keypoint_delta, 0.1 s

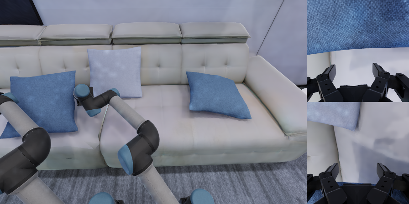R -534 712 809, -50 66 56, 9 68 -73, 73. L -959 691 716, 0 72 70, 11 69 -71, 71. Camera 850, 0 69 73, 100 0 0

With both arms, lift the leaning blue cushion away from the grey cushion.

R492505495499502496499495503 L496510501503499501502499501
